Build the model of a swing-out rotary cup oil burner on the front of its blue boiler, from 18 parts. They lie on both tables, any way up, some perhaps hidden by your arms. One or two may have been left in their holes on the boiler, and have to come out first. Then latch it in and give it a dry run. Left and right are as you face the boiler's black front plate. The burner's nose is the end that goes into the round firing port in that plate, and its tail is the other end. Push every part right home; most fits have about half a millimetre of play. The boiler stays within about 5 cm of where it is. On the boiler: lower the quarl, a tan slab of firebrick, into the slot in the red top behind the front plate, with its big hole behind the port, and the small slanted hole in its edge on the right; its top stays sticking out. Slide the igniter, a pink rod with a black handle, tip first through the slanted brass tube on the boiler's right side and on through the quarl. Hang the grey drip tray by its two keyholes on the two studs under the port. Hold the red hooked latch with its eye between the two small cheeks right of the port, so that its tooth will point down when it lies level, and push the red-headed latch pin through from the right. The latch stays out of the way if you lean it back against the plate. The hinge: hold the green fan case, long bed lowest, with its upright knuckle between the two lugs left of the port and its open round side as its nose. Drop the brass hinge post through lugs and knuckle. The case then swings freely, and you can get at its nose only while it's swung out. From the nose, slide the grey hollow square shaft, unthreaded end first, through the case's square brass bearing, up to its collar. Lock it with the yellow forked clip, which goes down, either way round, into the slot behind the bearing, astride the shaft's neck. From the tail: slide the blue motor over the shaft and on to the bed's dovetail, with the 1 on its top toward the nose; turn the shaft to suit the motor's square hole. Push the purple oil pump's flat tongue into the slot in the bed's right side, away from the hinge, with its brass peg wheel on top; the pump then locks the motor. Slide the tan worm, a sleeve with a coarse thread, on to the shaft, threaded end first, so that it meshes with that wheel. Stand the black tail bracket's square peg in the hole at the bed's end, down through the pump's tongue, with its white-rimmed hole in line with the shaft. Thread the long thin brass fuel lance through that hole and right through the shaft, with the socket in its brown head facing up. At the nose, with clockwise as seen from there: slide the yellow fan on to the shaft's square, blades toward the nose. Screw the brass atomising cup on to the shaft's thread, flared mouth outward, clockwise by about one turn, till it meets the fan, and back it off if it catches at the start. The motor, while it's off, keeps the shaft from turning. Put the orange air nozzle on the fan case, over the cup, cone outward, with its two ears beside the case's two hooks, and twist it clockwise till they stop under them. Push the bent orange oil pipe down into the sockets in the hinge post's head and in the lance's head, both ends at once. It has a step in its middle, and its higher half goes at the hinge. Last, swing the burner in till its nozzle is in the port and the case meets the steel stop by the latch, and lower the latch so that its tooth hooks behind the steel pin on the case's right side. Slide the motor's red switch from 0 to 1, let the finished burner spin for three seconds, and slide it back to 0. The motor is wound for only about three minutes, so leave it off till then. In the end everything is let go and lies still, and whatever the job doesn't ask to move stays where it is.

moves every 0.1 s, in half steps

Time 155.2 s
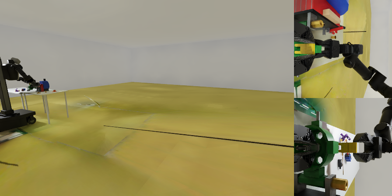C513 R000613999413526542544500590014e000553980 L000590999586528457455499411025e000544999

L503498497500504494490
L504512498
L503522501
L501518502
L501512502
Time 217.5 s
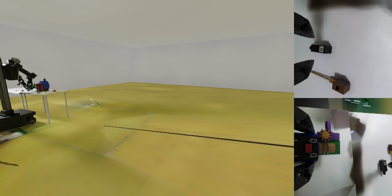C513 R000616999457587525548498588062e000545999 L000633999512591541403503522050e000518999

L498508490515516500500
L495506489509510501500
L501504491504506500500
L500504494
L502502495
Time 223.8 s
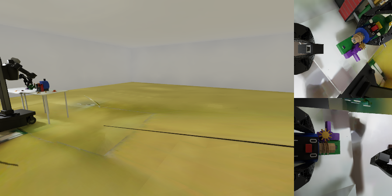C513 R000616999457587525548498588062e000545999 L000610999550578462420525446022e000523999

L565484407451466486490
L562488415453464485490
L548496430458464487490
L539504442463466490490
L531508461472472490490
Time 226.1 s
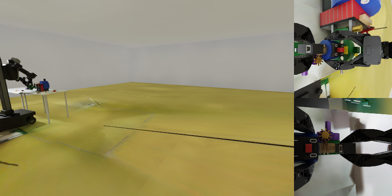C513 R000616999457587525548498588062e000545999 L000609999577549460453503412022e000528999

L496526495
L497516497
L498512501
L499512498
L499512498
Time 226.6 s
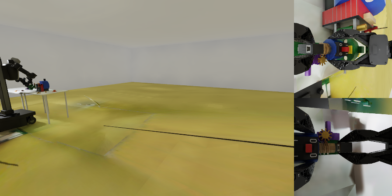C513 R000616999457587525548498588062e000545999 L000613999577549460453503412022e000530999

L499512498
L499516498
L499520498
L499518498
L499518498
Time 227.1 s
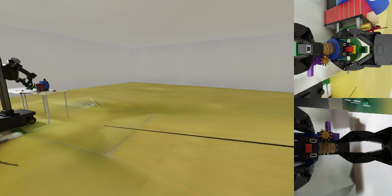C513 R000616999457587525548498588062e000545999 L000616999577549460453503412022e000532999

L499518498
L499512498
L499508498
L499510498
L499508498
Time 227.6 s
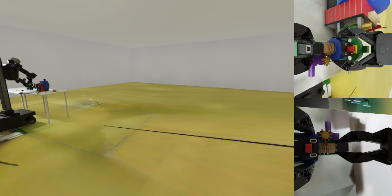C513 R000616999457587525548498588062e000545999 L000617999578549460452503412022e000533999

L499508498
L499508498
L499508498
L499508498
L499508498
L499508498
L499508498
L499508498
L499508498
L499508498
L499508498
L499508498
L499506498
L499502498500500500490
L499502498500500500514
L499502498500500500512
L499504498498500501510
hold
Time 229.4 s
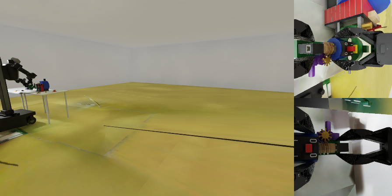C513 R000616999457587525548498588062e000545999 L000617999577549459452503412032e000533999

hold
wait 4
L482488510
L465478519
L455472528
L458472529
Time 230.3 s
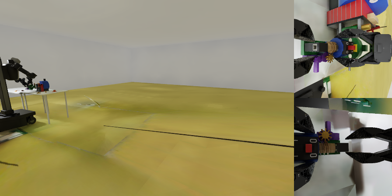C513 R000616999457587525548498588062e000545999 L000614999577548459452502412033e000530999

L454478530500482506500
L451484534497464512500
L434498528494454516514
L420510532493448518514
L407526531490448522510
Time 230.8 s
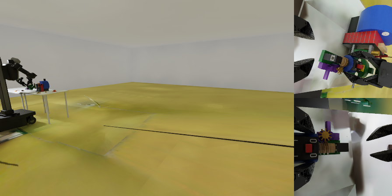C513 R000616999457587525548498588062e000545999 L000613999581557488489494401044e000516999

L405530532491448519500
L404534534491446519500
L401538533489446520500
L406536533491448519500
L406536533491448519500
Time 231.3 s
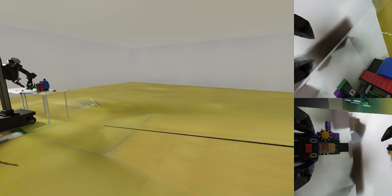C513 R000616999457587525548498588062e000545999 L000621999569570518536489407046e000507999

L407532533491446519500
L408530534491446519500
L411526536491448519500
L412524537491448519500
L423518535493452518500
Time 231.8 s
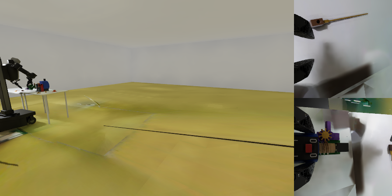C513 R000616999457587525548498588062e000545999 L000630999540583540578492438046e000503999

L432514535495456515500
L449510533496464510500
L455510528498472510500
L471504523499480507500
L480504515500488504500
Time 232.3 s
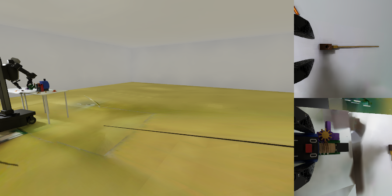C513 R000616999457587525548498588062e000545999 L000634999516588544594500466046e000505999

L494498511501494502500
L499496507
L502496506
L502498506
L502498506
L502496504
L502496504
L502496504
L502496504
L502496504
L502496504
L502498504
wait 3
L506522515
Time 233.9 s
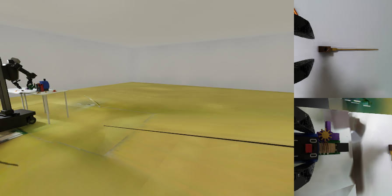C513 R000616999457587525548498588062e000545999 L000635999515588545595500468046e000506999

L512544528
L512552528
L507548527
L504536520
L504524514
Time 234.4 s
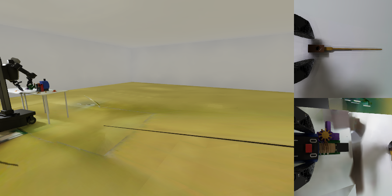C513 R000616999457587525548498588062e000545999 L000645999515588545595500468046e000516999

L501514508
L500508504
L499504503501502502460
L498502501501502502460
L498502501500500500464
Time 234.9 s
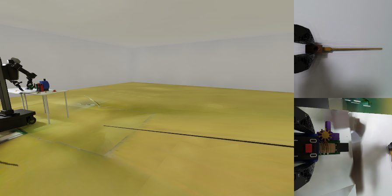C513 R000616999457587525548498588062e000545999 L000647999515588545595500467018e000518999

L497502499500500500483
L497502499500500500483
L497502499500500500483
L498494496
L498488494
L499472492
L502458488
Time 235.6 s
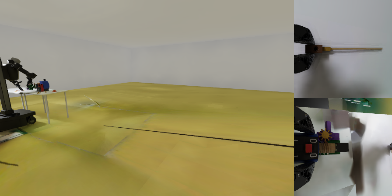C513 R000616999457587525548498588062e000545999 L000643999515588545595500468018e000515999

L502450490
L502450490
L502450490
L503450492
L503470497
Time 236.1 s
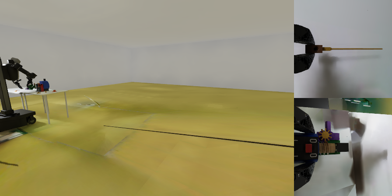C513 R000616999457587525548498588062e000545999 L000631999515588545595500468018e000505999

L502490499
hold
hold
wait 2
L503488497500512500490
L509476496500524500490
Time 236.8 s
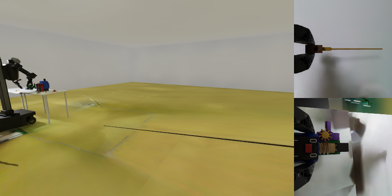C513 R000616999457587525548498588062e000545999 L000629999518588544592500462018e000503999

L514464498502536499490
L521458498502546499490
L522458495502554499490
L524458496504560498490
L522464495502560499490
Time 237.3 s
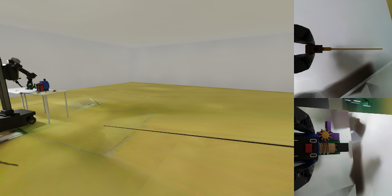C513 R000616999457587525548498588062e000545999 L000620999538587530563499423018e000499999

L519468499502560499490
L520474500504560498490
L522480500504560498490
L523488497502560499490
L523490499502560499490
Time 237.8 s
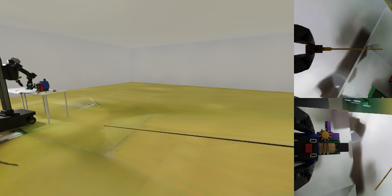C513 R000616999457587525548498588062e000545999 L000615999549587508516500401018e000501999

L523494499504560498490
L524496501503560497490
L522498500501554497490
L520498502502548499490
L516500502502538499490
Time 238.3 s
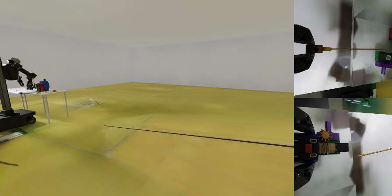C513 R000616999457587525548498588062e000545999 L000614999547586480460500408018e000514999

L514500503504532498490e529544516
L520500496502516499490e512524503
L531500491
L519500490
L506500493
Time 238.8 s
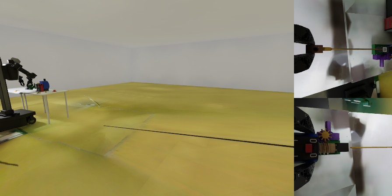C513 R000616999457587525548498588062e000545999 L000614999545586476451502413018e000517999

hold
hold
hold
L498502494
L495502493501498502490
L504502490
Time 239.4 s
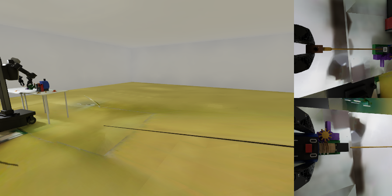C513 R000616999457587525548498588062e000545999 L000614999545586477452502412018e000517999

L514500487
L514500487
L509500492
L506502493
L507502495
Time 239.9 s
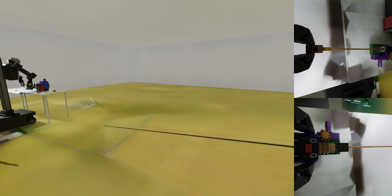C513 R000616999457587525548498588062e000545999 L000614999545586477452502412018e000515999

L507502495
L507500495
L506500493
L506502493
L508502492
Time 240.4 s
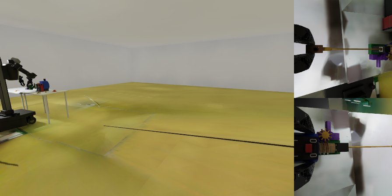C513 R000616999457587525548498588062e000545999 L000614999545586477452502412018e000515999

L505502496
hold
hold
hold
L508502494501500502508
L518502490
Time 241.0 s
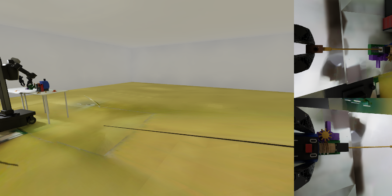C513 R000616999457587525548498588062e000545999 L000614999545587477452502412018e000514999

L521500487
L511500491
L506500493
L507500495
L507500495
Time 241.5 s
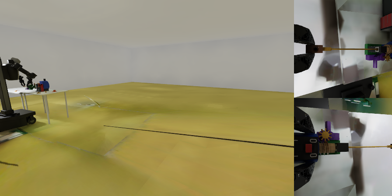C513 R000616999457587525548498588062e000545999 L000614999544587477452502412018e000514999

L507500495
L507500495
L507500495
L507502495
L507502495
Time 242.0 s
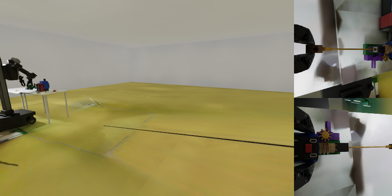C513 R000616999457587525548498588062e000545999 L000614999544587477452502412018e000514999

L504500494
hold
hold
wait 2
L514502492
L529502486
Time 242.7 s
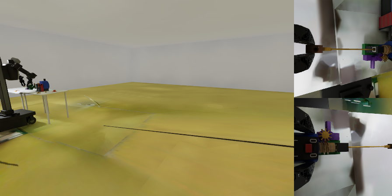C513 R000616999457587525548498588062e000545999 L000614999544587478452502412018e000513999

L537500480
L537498480
L536498478
L537498480
L535500481
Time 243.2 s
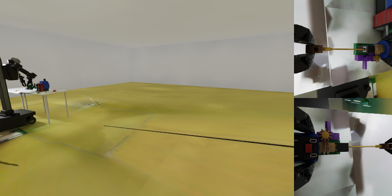C513 R000616999457587525548498588062e000545999 L000614999544587477452501412018e000514999

L537500480
L537498480
L538498482
L538498482
L540498481
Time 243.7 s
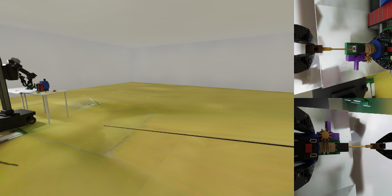C513 R000616999457587525548498588062e000545999 L000614999544587477452501412018e000515999

L540496481
L540496481
L538498482
L538498482
L540496481
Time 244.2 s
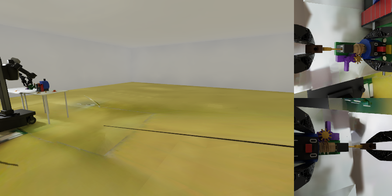C513 R000616999457587525548498588062e000545999 L000614999544587477452501412018e000517999

L540496481
L528498488
L517498495
L510498498
L512498497
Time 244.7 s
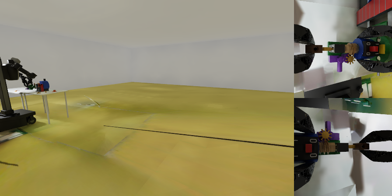C513 R000616999457587525548498588062e000545999 L000614999544587477452501412018e000519999

L512498497
L512498497
L517498493
L524498490
L525498487e507518497
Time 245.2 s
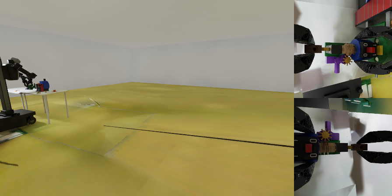C513 R000616999457587525548498588062e000545999 L000614999543587478452501412018e000521999

L522498486e505518496
L522496486
L520496491
L517498493
L517498493
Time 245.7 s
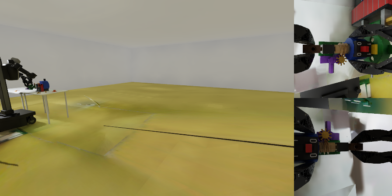C513 R000616999457587525548498588062e000545999 L000614999544587477452501412018e000524999

L513496495
L508496499
L504498500
L504498500
L503498501
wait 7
R500500500500500500514 L502500499499500498490
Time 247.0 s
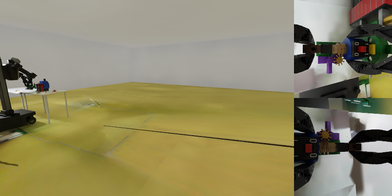C513 R000616999457587525548498588062e000545999 L000614999544587477452502412018e000524999

R500500500500500500512
R500500500500500500510
hold
hold
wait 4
R512474493
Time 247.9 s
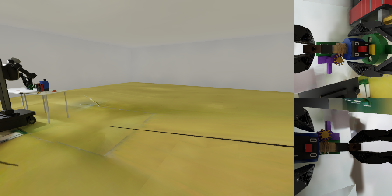C513 R000616999458587525548499588072e000545999 L000614999545586477452502412018e000524999

R525446483
R531426487
R529424488
R529426486
R528426484
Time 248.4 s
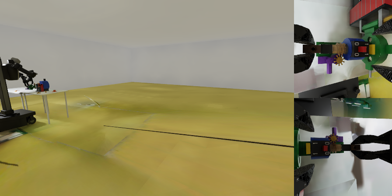C513 R000600999458587524548499587072e000540999 L000614999545586477452502412018e000524999

R546446476500500500480e542464480
R564466466498502496480e552458465
R590502456496508491484
R595524447493508490494
R597542437488510488500
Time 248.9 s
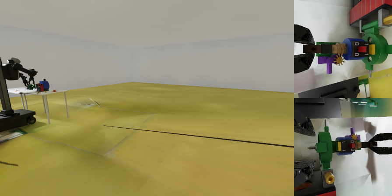C513 R000598999465591523553499585053e000531999 L000614999545586477452502412018e000524999

R595546436487512486500
R595548436487512484500
R595548438485512485500e527464452
R596546435484514483500e523466458
R602544437485516480500
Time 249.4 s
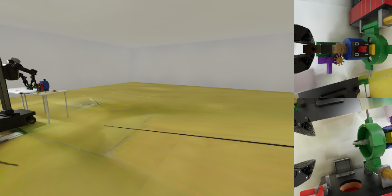C513 R000610999481597514563501578053e000524993 L000614999545586477452502412018e000524999

R600542438484514483500
R599542436484514483500
R599538436484514483500
R599538436485514485500
R592534440489510489500
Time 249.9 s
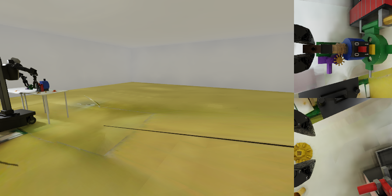C513 R000620999497600503572500570053e000518983 L000614999545586477452502412018e000524999

R584530443492508492500
R569526451493506494500
R555522461497504497500
R534514473
R527510478
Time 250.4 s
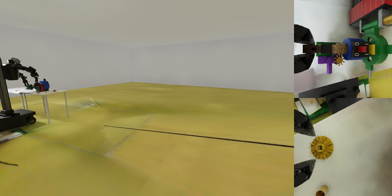C513 R000625999500600501574499567053e000512974 L000614999545586477452502412018e000524999

R509506492
R504502494
hold
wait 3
R497528499497498499500
R497554499
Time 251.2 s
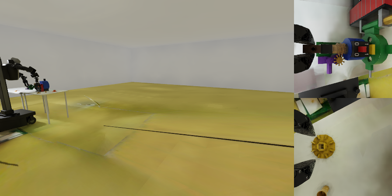C513 R000629999501600500574500567053e000513974 L000614999545586477452502412018e000524999

R494562496
R498556496
R499540498
R499528498
R500518500
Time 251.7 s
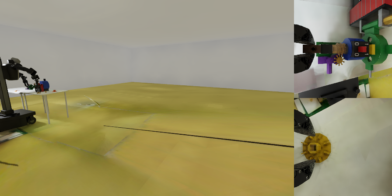C513 R000639999500600499574500568053e000519977 L000614999545586477452502412018e000524999

R500512500
R499506503500500500460
R499502503500500500460
R498500501500500500460
R500500500500500500474
